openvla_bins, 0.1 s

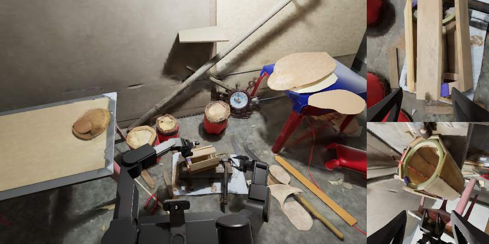R 345 277 1251, -74 -3 67, -29 92 -28, 54. L 47 201 1251, 42 38 82, 23 83 -50, 61. Camera 1430, -3 -65 -76

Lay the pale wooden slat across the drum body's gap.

128 128 128 128 128 128 139 127 128 127 128 128 128 159
